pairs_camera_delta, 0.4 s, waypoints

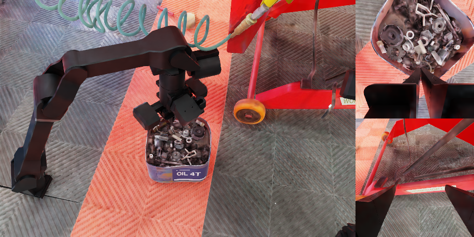R 464 -75 694, 17 -25 96, 97 19 -12, 86. L -18 1 765, -3 58 81, -79 48 -38, 1. Camera 790, 0 -56 -83

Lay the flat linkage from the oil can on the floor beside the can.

R: position x=+0 y=+0 z=+0 | L: position x=+4 y=+25 z=+27 rotation rx=-0.3 ry=+6.8 rz=+9.0 grip=+16
